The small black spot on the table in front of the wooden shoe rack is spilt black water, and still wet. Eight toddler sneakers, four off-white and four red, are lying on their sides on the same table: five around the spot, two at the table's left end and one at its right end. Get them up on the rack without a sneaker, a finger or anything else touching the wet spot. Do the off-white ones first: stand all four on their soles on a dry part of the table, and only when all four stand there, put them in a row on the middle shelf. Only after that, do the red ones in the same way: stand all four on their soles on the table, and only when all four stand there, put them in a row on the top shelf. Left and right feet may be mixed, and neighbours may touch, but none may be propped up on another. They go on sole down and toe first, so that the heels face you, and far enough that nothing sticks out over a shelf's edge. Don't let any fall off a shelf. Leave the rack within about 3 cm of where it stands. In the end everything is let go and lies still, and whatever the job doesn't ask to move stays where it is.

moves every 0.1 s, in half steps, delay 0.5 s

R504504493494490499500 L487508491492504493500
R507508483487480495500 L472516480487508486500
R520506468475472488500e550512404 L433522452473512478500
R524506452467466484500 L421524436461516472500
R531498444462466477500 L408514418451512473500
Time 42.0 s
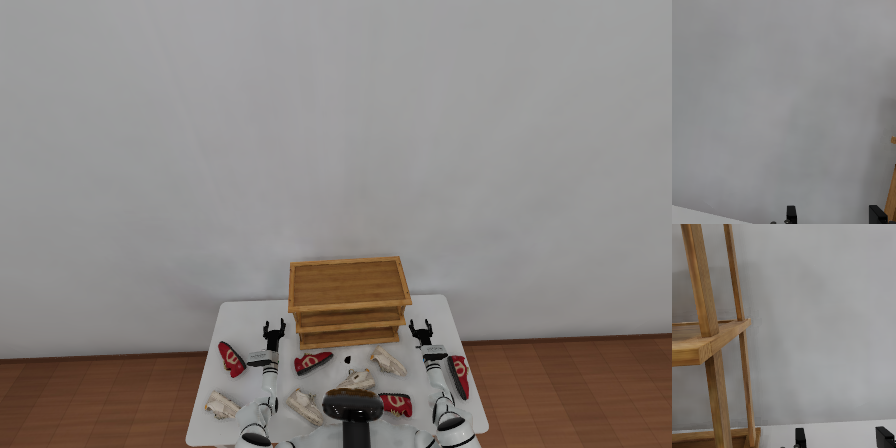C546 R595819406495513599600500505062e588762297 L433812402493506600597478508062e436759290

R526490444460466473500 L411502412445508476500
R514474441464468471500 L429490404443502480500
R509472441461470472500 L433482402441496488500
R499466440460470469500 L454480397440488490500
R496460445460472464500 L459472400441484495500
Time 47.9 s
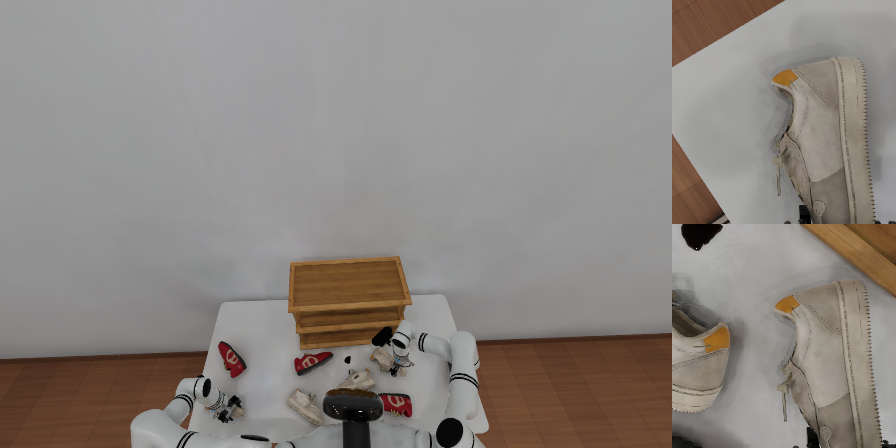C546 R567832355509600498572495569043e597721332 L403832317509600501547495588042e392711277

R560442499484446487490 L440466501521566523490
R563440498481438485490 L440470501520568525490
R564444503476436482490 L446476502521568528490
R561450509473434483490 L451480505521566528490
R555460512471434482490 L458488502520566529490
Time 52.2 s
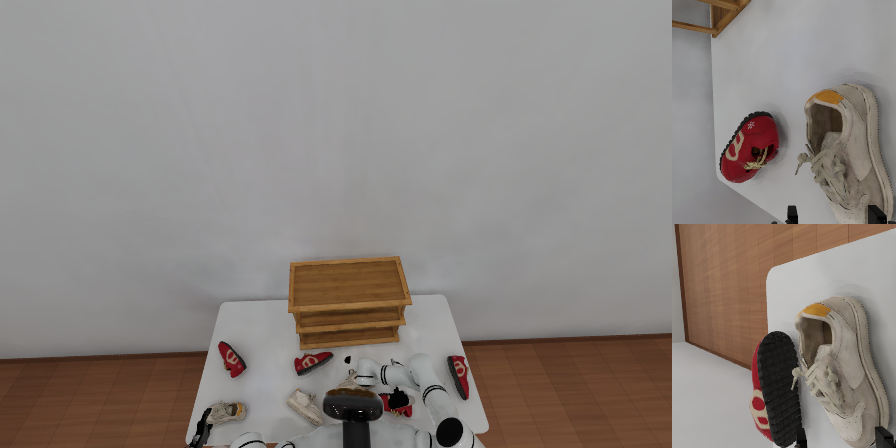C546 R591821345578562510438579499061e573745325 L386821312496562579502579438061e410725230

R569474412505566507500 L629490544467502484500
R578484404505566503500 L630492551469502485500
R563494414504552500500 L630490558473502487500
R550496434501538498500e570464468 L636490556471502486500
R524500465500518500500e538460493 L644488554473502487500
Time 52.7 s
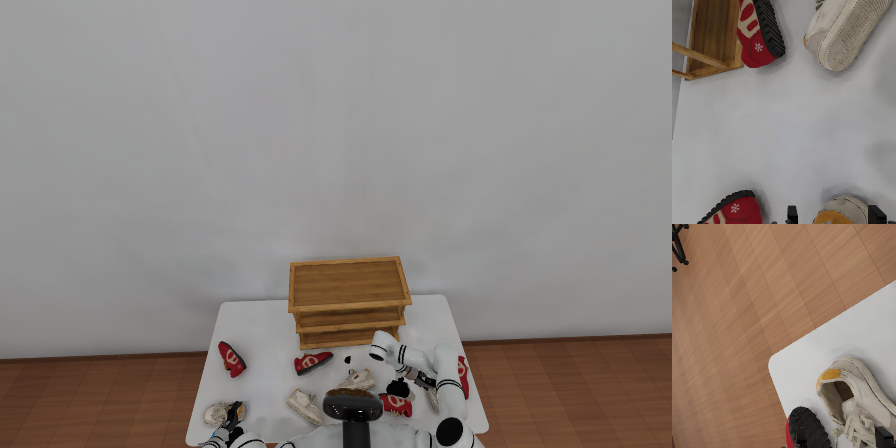C546 R597809328564573474437568538061e589737327 L420816316510581558515556419061e402711237

R511498497 L647486551475504488500
R500500504 L652490543474502490500
L650492539474500493500
Re500478512 L654494532473502494500
Re501474514 L651496528475500495500
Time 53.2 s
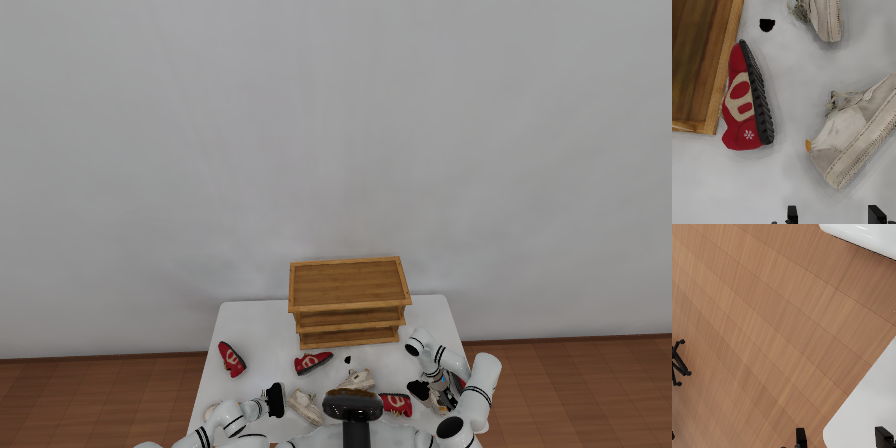C546 R611807310549574453457567561061e609731319 L454815328521592533524528407061e397722271

R499498506 L630508521480500496500
L608522511483500498500
L564530503491500500500
L538530498
Re499486506 L509520500
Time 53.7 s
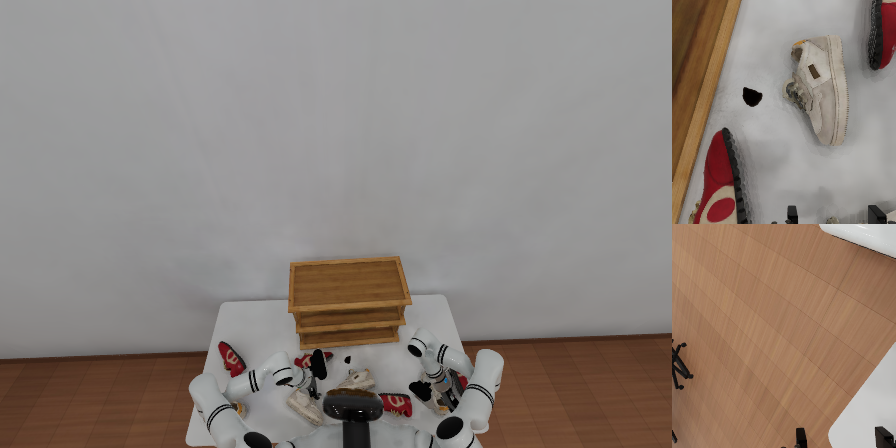C546 R611807311549574453457567561061e610728320 L491814338526596510527503404061e416734308

Re499486506 L502506501
R497500505 L496502503
L496502503
hold
hold
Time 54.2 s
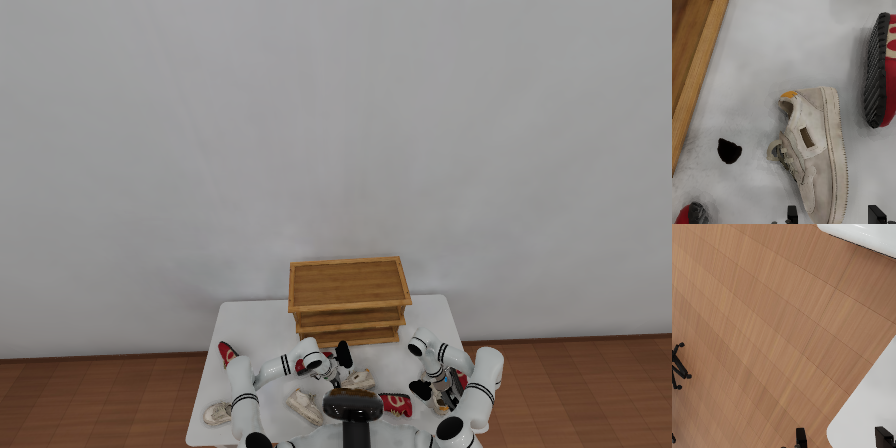C546 R611807310548574453457567561061e610726321 L506819339528596503527495404061e433737318

hold
L500508500497502501500
L503516499
L508524498
L512530500500502500500
L510534499
L511534497
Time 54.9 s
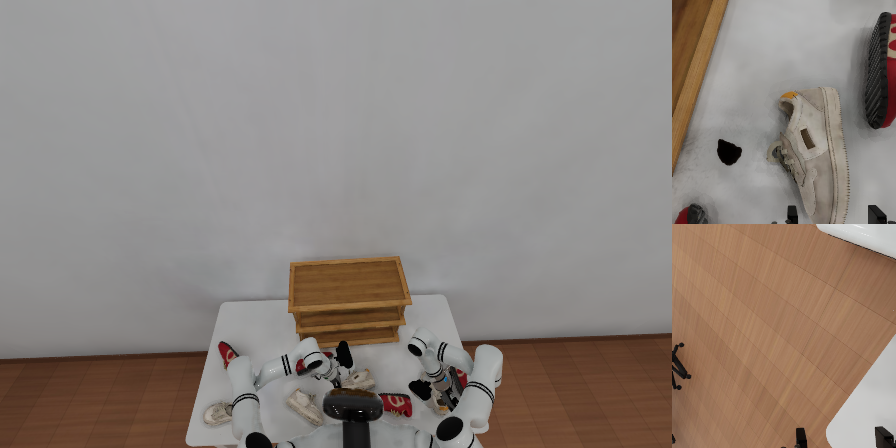C546 R611807311548574454457566561061e610725322 L506820340527596503526495404061e434737318

L509530496
L508528498
L506522497
L504514497
L502508496500500500460
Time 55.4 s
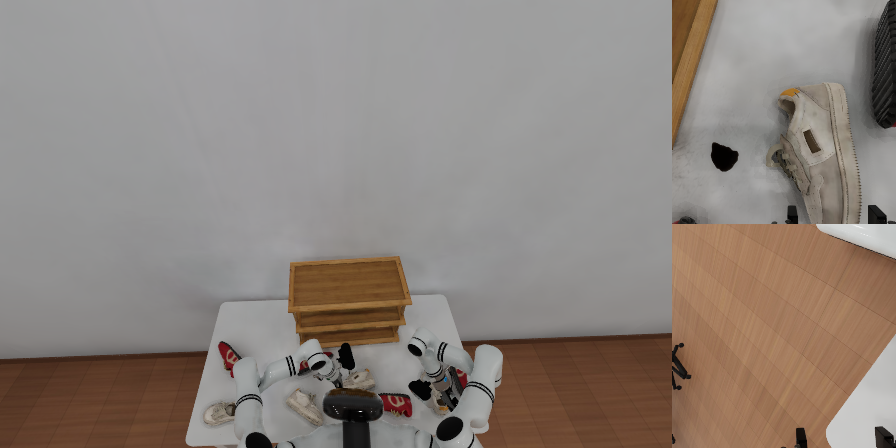C546 R611807311548574454457566561061e610725322 L508828340527596502525495403061e437740318

L499504497500500500460
L501502498498500499460
L502500496498500499462
L502500496498500499462
L502500496498500499462
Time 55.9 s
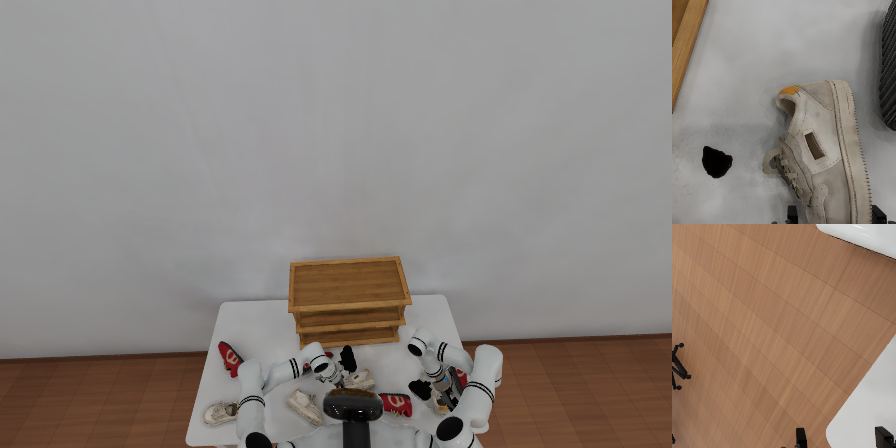C546 R611807311548574454457566561061e610725322 L509832340527596502525495403048e439742317

hold
hold
hold
hold
hold
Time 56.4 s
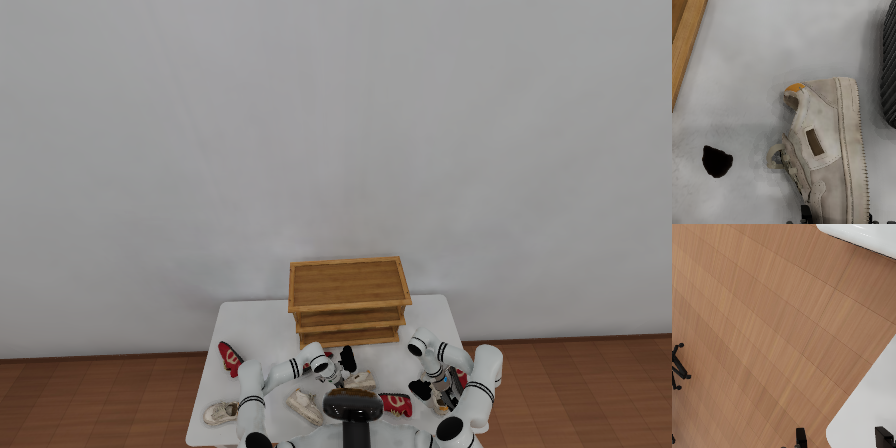C546 R611807311548574454457566561061e610725322 L509832341527596502524495403039e439742317

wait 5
L501486503503500499490
L503472504
L523452517515510497490
L543436530529518493490
L572434540543530487490
L586442547553538486490
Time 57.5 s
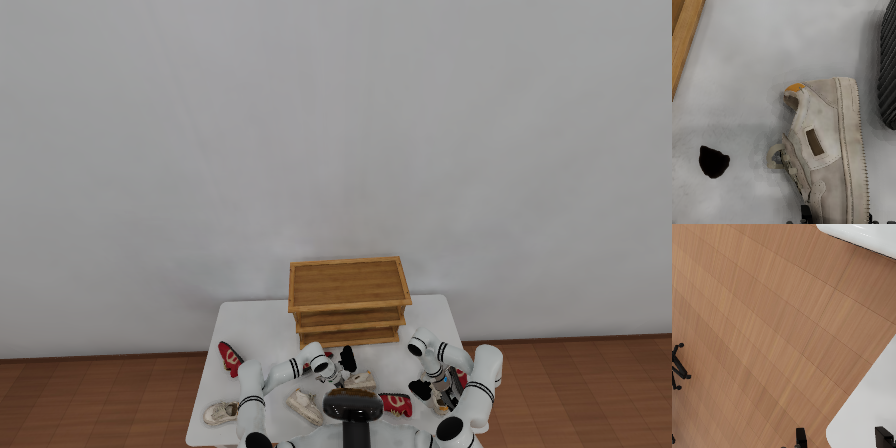C546 R611807311548574454457566561061e610725322 L510831340528596502525495403039e439741317

L593462547558542486490
L590478547560542487490
L578502554560540490490
L566518563561540493490
L547538560557536497490
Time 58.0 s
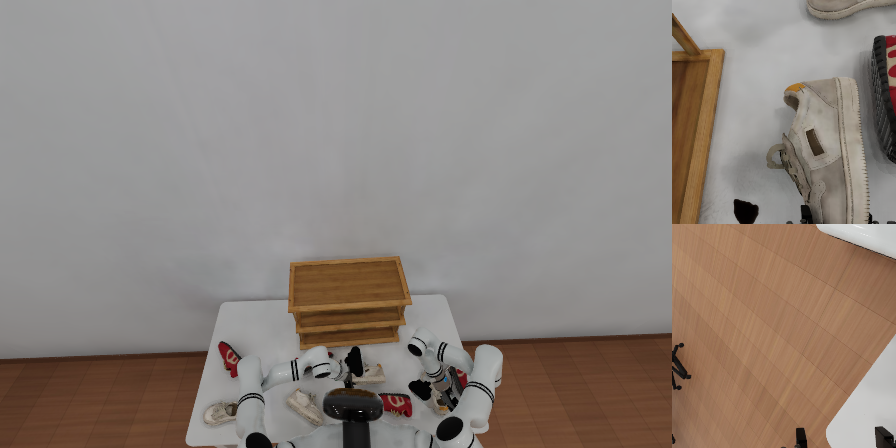C546 R611807311548574454457566561061e610725322 L523818348537590523506522403039e440740318

L540548556552534497490
L523552533532522499490
L514550512516512500490
L513530501507506499490
L507522492
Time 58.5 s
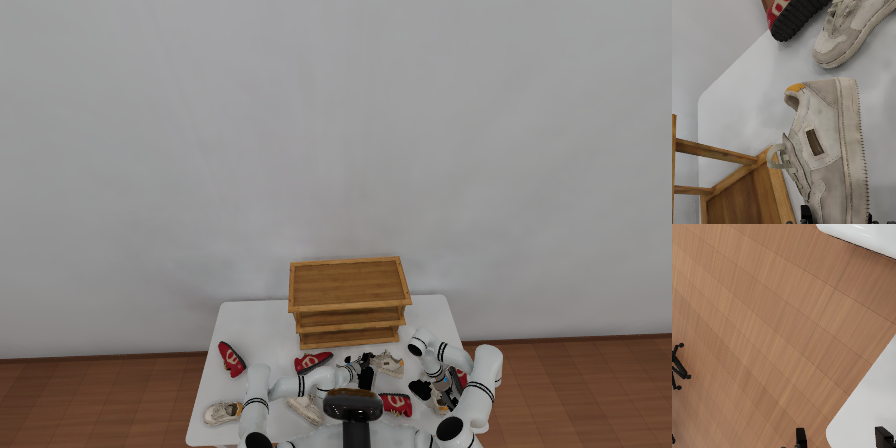C546 R611807311548574454457566561061e610725322 L541819364557566550476571434039e444747313

L506506497
hold
hold
hold
R493500508504510509500 L500500500501500498514
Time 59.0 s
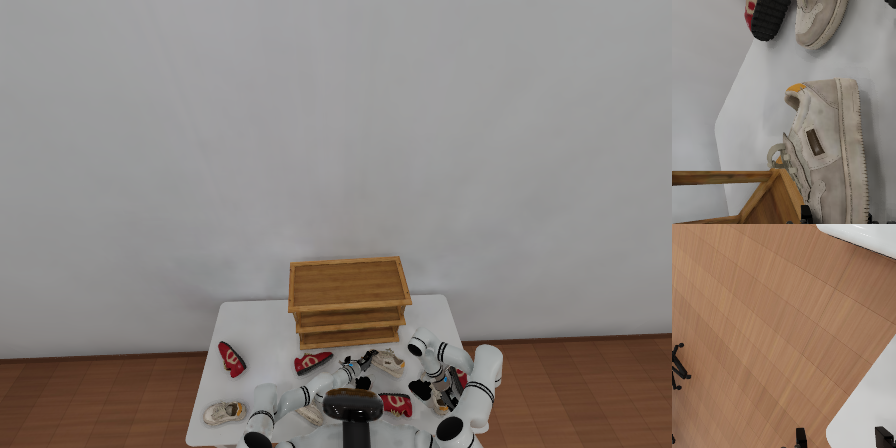C546 R611807311548574454457566561061e610725322 L544829369563557553469581450039e449756304

R484500516507518516500 L499502497500500500506
R476500530514532524500 L497506494500500500515
R464502540517540535500 L497506494500500500510
R469502544521546537500 L491506484500500500513
R471504544521548537500 L487504474500500500508
R472510542520548538500 L478502465
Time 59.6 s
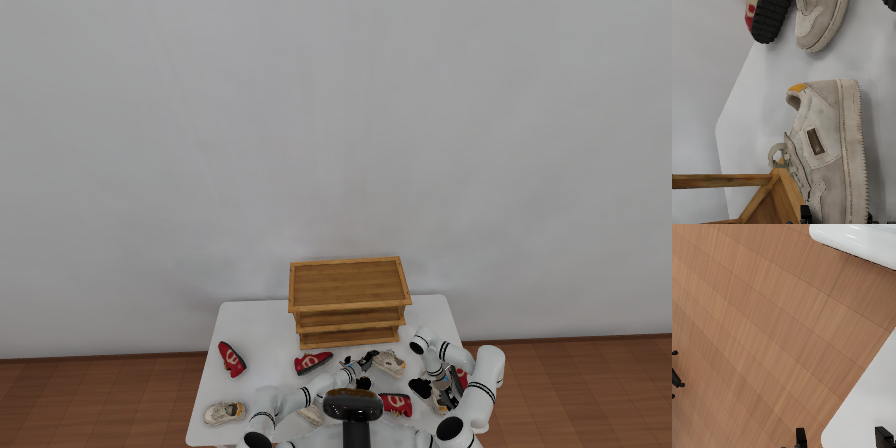C546 R608807313541578453457562566061e613723320 L544830369563557553469581450046e449757303

R472514539520548538500 L472498460
R473518537518548537500 L470480463497496501500e454492497
R473522537518548537500 L468462467496494500500e450482509
R473528537518550537500 L460456482488482498500
R472532535517548539500 L451466489473468494500
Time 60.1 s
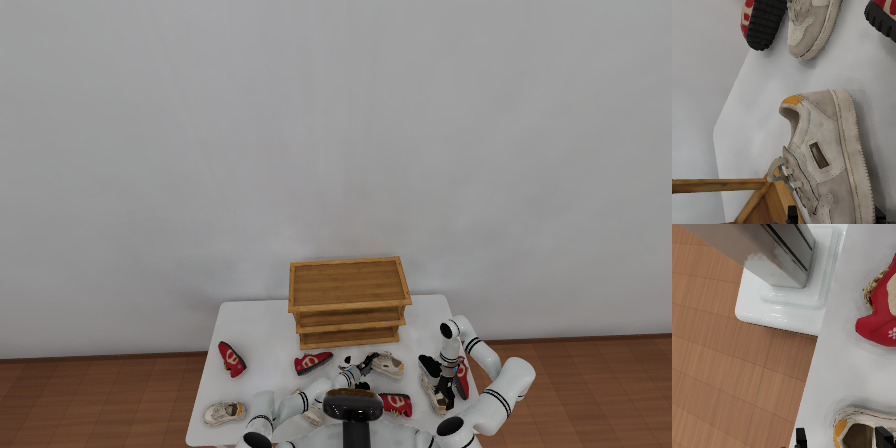C546 R597809325492592463470533589061e623720309 L543830363564556553470581450061e446758300

R474536531519548540500 L444484490460454489500
R474538531519550540500 L437494490452444487500
R474544527516550536500 L434502484449440488500
R468544528516548536500 L438502480450440486500
R461548524511534526500 L441502474450440486500
